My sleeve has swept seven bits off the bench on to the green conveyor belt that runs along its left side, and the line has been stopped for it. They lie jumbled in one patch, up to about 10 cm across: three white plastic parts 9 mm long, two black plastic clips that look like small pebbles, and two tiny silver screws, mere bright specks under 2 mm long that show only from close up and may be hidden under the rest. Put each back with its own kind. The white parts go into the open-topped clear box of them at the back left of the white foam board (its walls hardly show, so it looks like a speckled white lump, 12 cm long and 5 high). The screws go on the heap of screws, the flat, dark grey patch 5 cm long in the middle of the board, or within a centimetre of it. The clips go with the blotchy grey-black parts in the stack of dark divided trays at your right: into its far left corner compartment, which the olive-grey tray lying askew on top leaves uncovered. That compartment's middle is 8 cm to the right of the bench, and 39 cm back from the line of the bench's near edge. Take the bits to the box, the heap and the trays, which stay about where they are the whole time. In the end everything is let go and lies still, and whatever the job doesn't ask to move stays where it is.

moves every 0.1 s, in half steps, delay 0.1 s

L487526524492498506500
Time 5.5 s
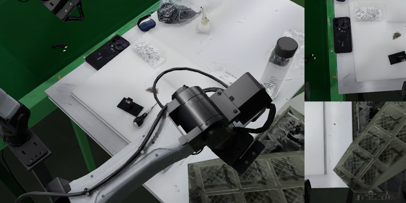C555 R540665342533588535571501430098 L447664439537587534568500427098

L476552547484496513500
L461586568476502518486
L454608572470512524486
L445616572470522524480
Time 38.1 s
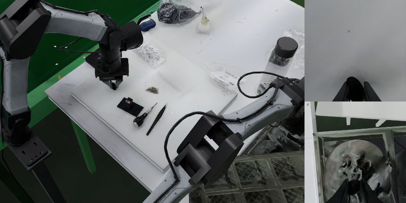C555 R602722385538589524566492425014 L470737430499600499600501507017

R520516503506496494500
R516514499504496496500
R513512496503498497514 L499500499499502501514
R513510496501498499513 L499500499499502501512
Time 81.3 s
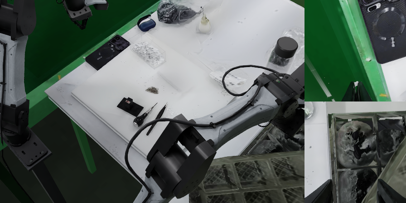C555 R588701375540587527567492426050 L448717476508600503550499413005

L646516461493428496500
L643534467493428499500
L643538473494426500500
L637514484501428496500
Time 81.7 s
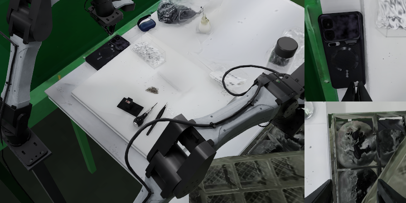C555 R588701375540587527567492426050 L476720469510600502574494433005

L626494490507428493500
L599488497508436491500
L576492503510444493500
L547524507506458497500
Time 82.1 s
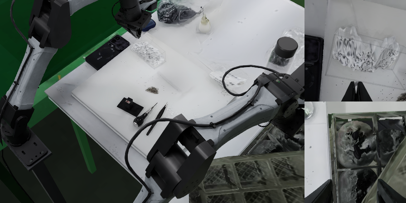C555 R588701375540587527567492426050 L492716466516599507587490452005

L530548510504472501500
L514558514504482504500
L507560513506488506500
L504546513506492506500
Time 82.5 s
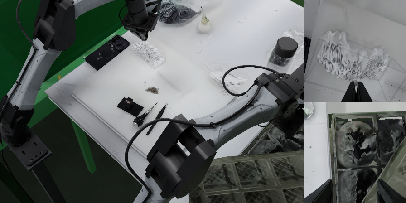C555 R588701375540587527567492426050 L495721466515599508591489461005

L506530514507494504500
L507518516507494501500
L504516513506494503500
L503518508504496504500
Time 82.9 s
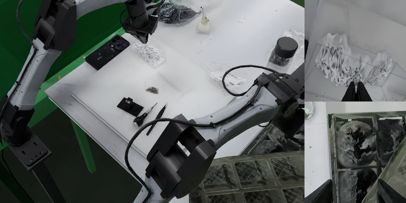C555 R588701375540587527567492426050 L495723466515598509592489462005

L503516508506496506500
L501516507504496504500
L501512504
L501506501
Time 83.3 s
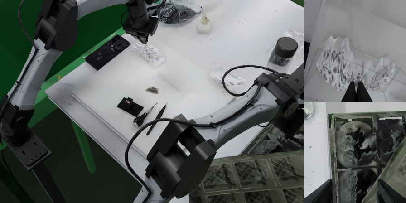C555 R588701375540587527567492426050 L495725468514598511593491463005

hold
hold
hold
hold
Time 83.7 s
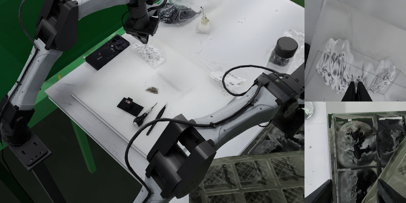C555 R588701375540587527567492426050 L495725468513598512593492464005

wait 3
L501500499500502500514
L501500499500502500509
hold
hold
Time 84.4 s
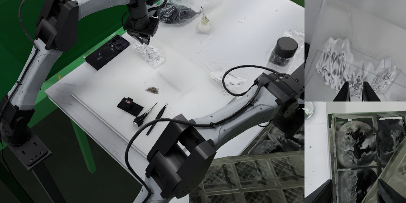C555 R588701375540587527567492426050 L495725468513598512593492463014

hold
hold
hold
L497474503501500499500
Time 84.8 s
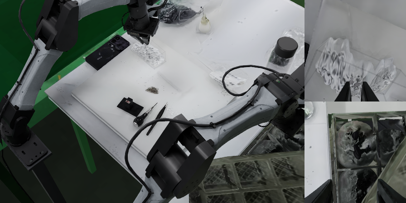C555 R588701375540587527567492426050 L495725468513598512593492463014

L493448507
L475408514504494496500
L459376521507490493500
L417392524501472496500
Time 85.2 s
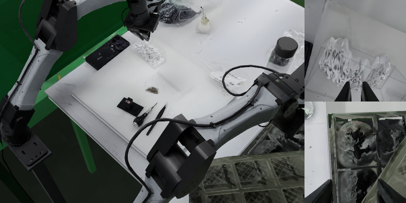C555 R588701375540587527567492426050 L494718469514598513593491465014

L384402529499454496500
L353430532493434499507
L337466530487422501507
L332492528482416504508
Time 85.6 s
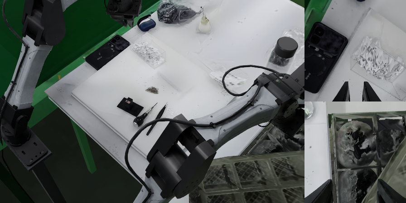C555 R588701375540587527567492426050 L472712475509599511600492495021

L332504528482412504505
L335496525483412503507
L339486520486412503500
L350488518490418501506
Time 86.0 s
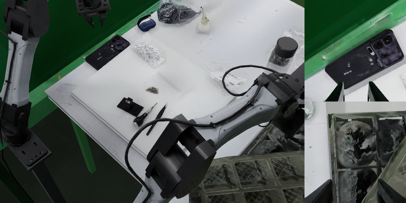C555 R588701375540587527567492426050 L445718481501600501592499540030

L360498513492422503500
L381538506493448501500
L400570507496472501500
L422590510500488500500
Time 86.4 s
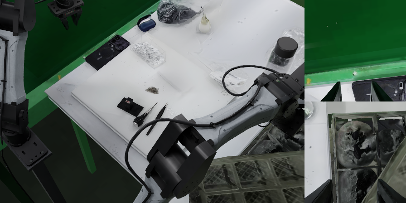C555 R588701375540587527567492426050 L426726482499600494578505562032

L441588520508498497500
L458576528511502497500
L466566528511504497500
L476544530511504497500
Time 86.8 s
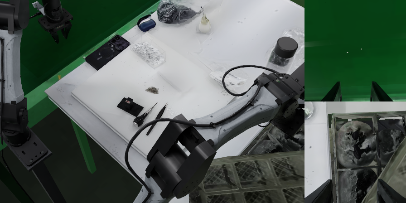C555 R588701375540587527567492426050 L418741483500600495577504563032

L482526524511504497500
L489508517507502499500
L493502510
L494498506
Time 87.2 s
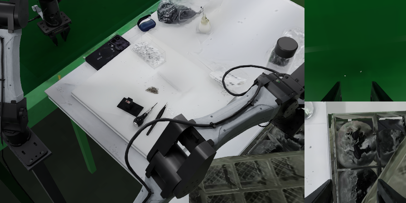C555 R588701375540587527567492426050 L417743485500600499578501562032

L493498501
L493498501
L493498501
L493498501
L496498501
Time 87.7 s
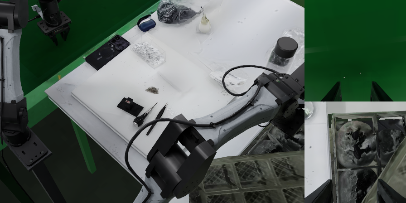C555 R588701375540587527567492426050 L416743485500600499578501562032

hold
hold
L501496501
L500496500
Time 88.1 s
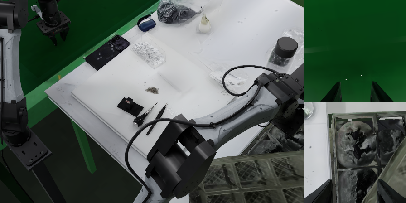C555 R588701375540587527567492426050 L416743485500600499578501563032

hold
hold
hold
hold
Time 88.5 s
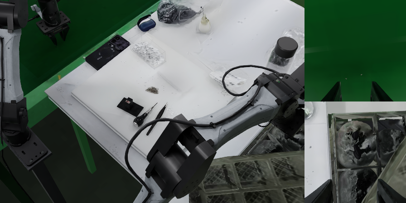C555 R588701375540587527567492426050 L416743485500600498578501562032

hold
L500498500501496499500
L499500499501490499500
L499500496501486499500
L497502494501482499500
L499508496501486501500
L500514497503488500500
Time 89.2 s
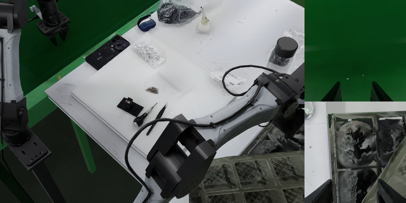C555 R588701375540587527567492426050 L415744485500600498575501566032

L501516499503492500500
L500516497503494500500
L501516499
L500518500
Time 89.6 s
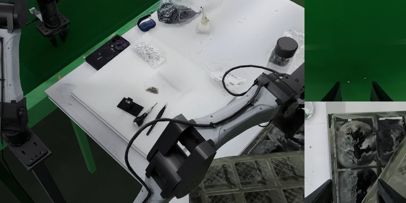C555 R588701375540587527567492426050 L415745485500600498574501567032

L500516500
L501516499
L501516496
L500516494
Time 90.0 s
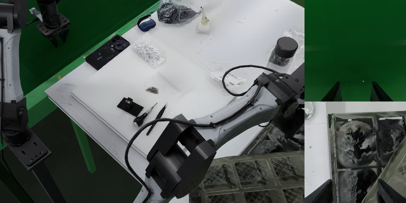C555 R588701375540587527567492426050 L415746485501600500574500568032

L500516494
L500516494
L500516494
L500514494
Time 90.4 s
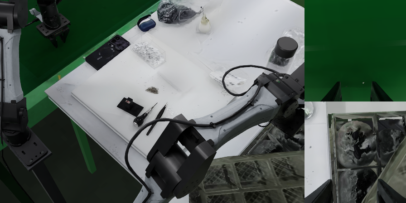C555 R588701375540587527567492426050 L415747485501600499573500568032

L500508497
L501504499
L500504500
L500504500
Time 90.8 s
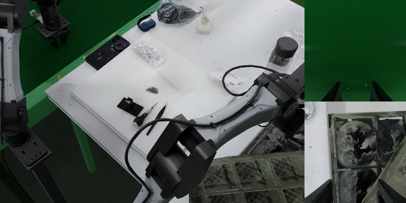C555 R588701375540587527567492426050 L415747485501600499573500569032

L500504500
L500504500
L500504500500500500495
L501504499500500500495
L500504497499500501495
L499504496499500501495
L500504497499500501495
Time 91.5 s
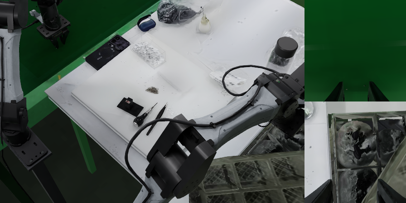C555 R588701375540587527567492426050 L415747485501600500573500569025

L500504497499500501495
L500504497499500501495
L500504497499500501495
L499504496499500501495
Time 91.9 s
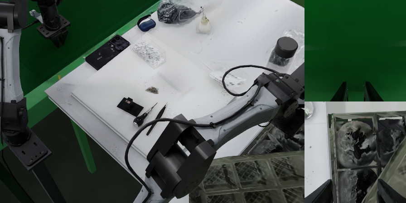C555 R588701375540587527567492426050 L415747485501600500572500569018

L499504496499500501495
L499504496499500501495
L499504496497500500495
L499504496497500500495
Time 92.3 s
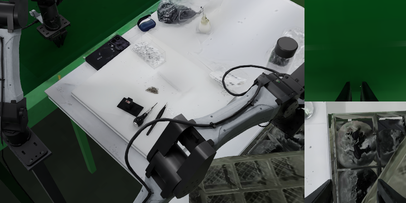C555 R588701375540587527567492426050 L415747485501600500572500569011

L499504496497500500495
L500504497497502500495
L500504497
L500504497
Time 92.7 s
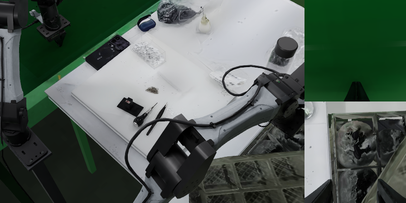C555 R588701375540587527567492426050 L415747485501600500572500569001

L500504497
L500504497
L500492497
L500482497
L500474497
L500466497
L500468503
L501470507
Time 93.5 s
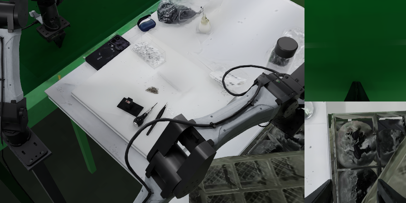C555 R588701375540587527567492426050 L415747483500600496572502569001

L503472511506500500500
L501472513507500499500
L501472513507502499500
L501472513507502499500
L503472514507502499500
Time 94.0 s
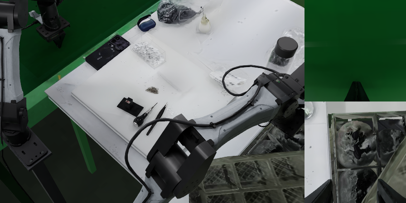C555 R588701375540587527567492426050 L415746483500600496572503569001

L501474513507500499500
L501478510507500499500
L501482507
L501486504
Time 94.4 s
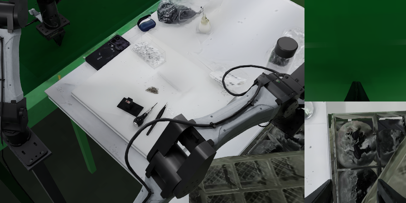C555 R588701375540587527567492426050 L415744484500600498572501569001

L500494503
hold
hold
hold
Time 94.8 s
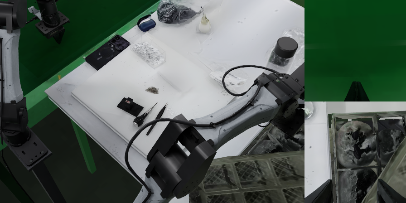C555 R588701375540587527567492426050 L415743485501600499572500569001

L518466499506504500500
L535428496513508499500
L562400477510512499500
L583388459507514499500
L604416429497514500500
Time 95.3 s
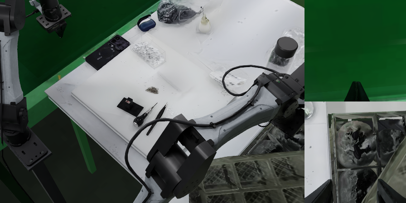C555 R588701375540587527567492426050 L425727482502600507578494563001

L614444410489512503500
L620482396484508504500
L621506392483506506500
L620522391486502506500
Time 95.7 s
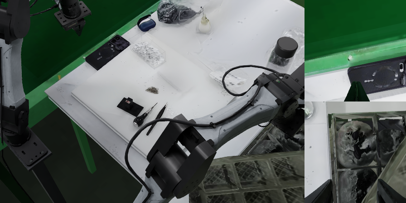C555 R588701375540587527567492426050 L444722470502600503584496554001

L618530392487500507500
L617532396490498507500
L617532399492498509500
L614540402492498511500
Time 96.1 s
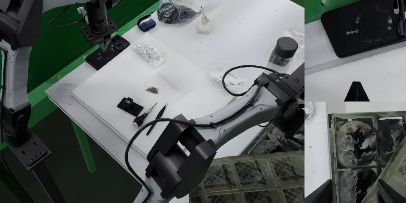C555 R588701375540587527567492426050 L465723453501600500588500548001

L616546406490498513500
L616548415493496513500
L611546419494494511500
L597546430497492508500
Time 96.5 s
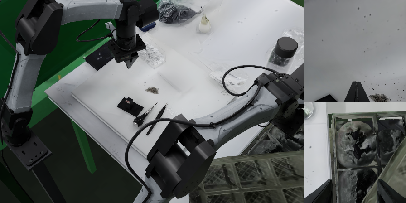C555 R588701375540587527567492426050 L487727438499600498590502543001

L583550439497490506500
L561554456499486504500
L548556469500486503500
L534550483500488500500
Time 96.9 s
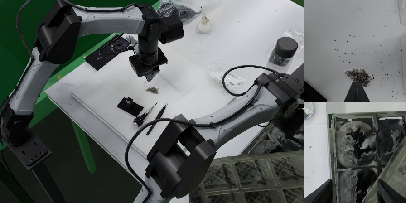C555 R588701375540587527567492426050 L500731429499600499590501544001

L528542491500490500500
L518536499500492500500
L513532496500494503500
L507532496499496504500
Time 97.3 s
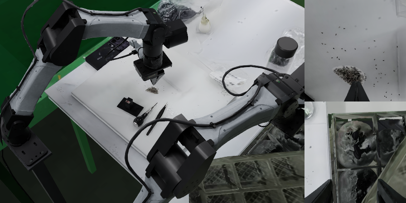C555 R588701375540587527567492426050 L502732429501600500589499546001

L506532494499496504500
L504532496499496504500
L504532496497496506500
L501528496497498506500
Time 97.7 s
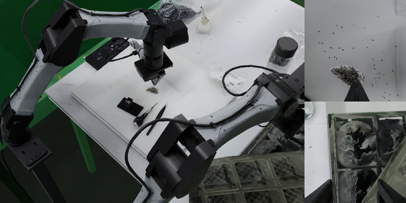C555 R588701375540587527567492426050 L502735429500600499588500548001

L500518497
L499504499
hold
hold
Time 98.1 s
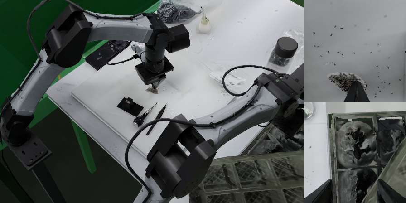C555 R588701375540587527567492426050 L502736429499600499588501548001

L500498500501500499520
L500498500500500500520
L500498500500500500513
hold
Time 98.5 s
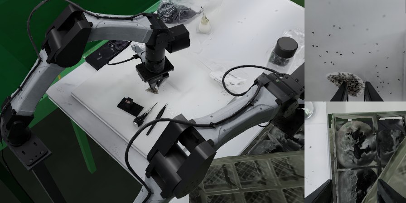C555 R588701375540587527567492426050 L503736429499600499588501548020

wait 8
L499470501501500499500
L501444504503500494500
L492400514506498491500
L480362523506496489500
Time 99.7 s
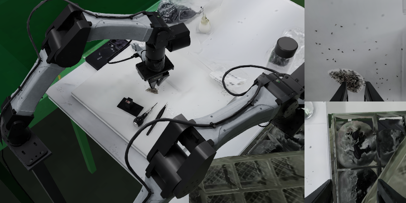C555 R588701375540587527567492426050 L503733429499600499588501548020

L451348536506496491508
L424354546503496494508
L396392546500500503512
L387424543496504510509
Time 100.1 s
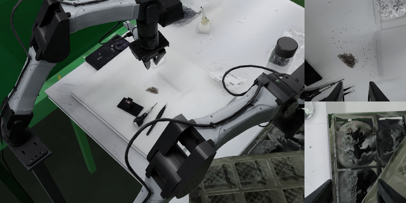C555 R588701375540587527567492426050 L496711436505600502585494552032

L401444532496508510510
L414454524496510510506
L434460516496512507506
L449460512497512506500
